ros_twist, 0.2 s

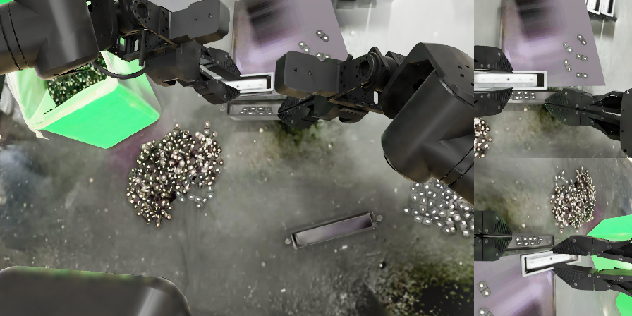R 380 -39 33, 0 64 -76, 100 -1 -1, 2. L 421 51 66, 0 -29 -96, -100 -4 1, 22. Camera 146 -205 884, 18 28 -94, 5 -96 -27

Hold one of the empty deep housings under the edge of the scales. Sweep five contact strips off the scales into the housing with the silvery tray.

right_twist: {linear: {x: -0.125, y: -0.051, z: 0.054}, angular: {x: -0.01, y: 0.00, z: 0.05}}
right_gripper: {position: 0.000}
left_twist: {linear: {x: 0.067, y: -0.034, z: 0.034}, angular: {x: 0.00, y: -0.02, z: 0.01}}
left_gripper: {position: 0.000}
